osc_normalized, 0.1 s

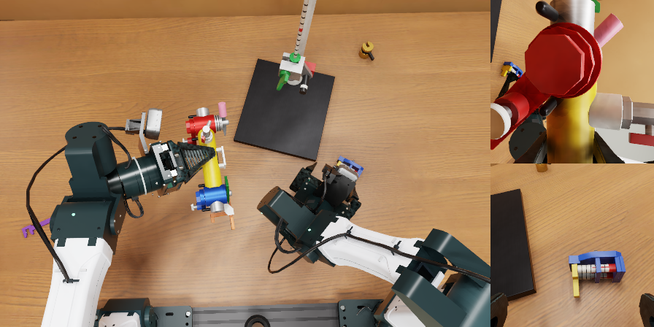R 281 -152 83, 75 -46 -47, -55 -83 -7, 90. L 266 97 285, 35 -90 -24, -5 -27 96, 28. Camera 34 43 928, 32 -1 -95, -3 -100 0

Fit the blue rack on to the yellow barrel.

[0.008, 0.003, -0.005, 0.002, -0.004, 0.001, -0.96, -0.001, 0.003, 0.003, -0.005, 0.004, 0.000, 1.00]
